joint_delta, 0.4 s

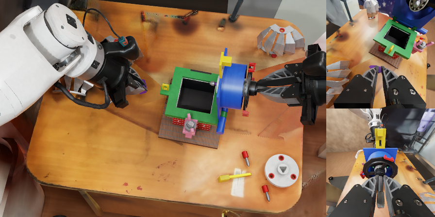R joints -27 -33 -8 -71 55 -16 47, 446 -173 171, 19 82 -54, 97 -22 0, 12. L joints 32 -65 -8 -49 -32 19 -51, 497 56 84, 3 -56 -83, -96 -25 13, 6. Camera 95 19 924, 39 -1 -92, -2 -100 0

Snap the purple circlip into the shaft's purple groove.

R500500500500500500500488 L488511477492462540466494
